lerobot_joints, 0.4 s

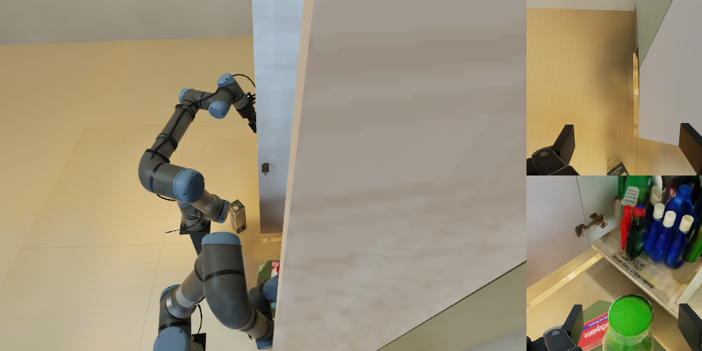R joints 95 -59 134 -207 -60 -29, 526 -10 490, 54 54 -65, 71 -71 0, 80. L joints -24 -67 -102 -89 63 61, 377 548 864, 48 -2 -87, 2 -100 4, 87. Camera 293 -528 1739, 6 66 -75, 100 -9 0
{"right_j1.pos": 95.0, "right_j2.pos": -58.9, "right_j3.pos": 133.6, "right_j4.pos": -206.8, "right_j5.pos": -60.3, "right_j6.pos": -29.3, "right_grip.pos": 92, "left_j1.pos": -24.0, "left_j2.pos": -66.5, "left_j3.pos": -102.4, "left_j4.pos": -89.4, "left_j5.pos": 63.1, "left_j6.pos": 60.7, "left_grip.pos": 100}

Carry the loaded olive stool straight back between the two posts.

{"right_j1.pos": 95.1, "right_j2.pos": -60.4, "right_j3.pos": 133.7, "right_j4.pos": -205.0, "right_j5.pos": -61.0, "right_j6.pos": -30.6, "right_grip.pos": 100, "left_j1.pos": -24.0, "left_j2.pos": -66.5, "left_j3.pos": -102.4, "left_j4.pos": -89.4, "left_j5.pos": 63.1, "left_j6.pos": 60.7, "left_grip.pos": 100}
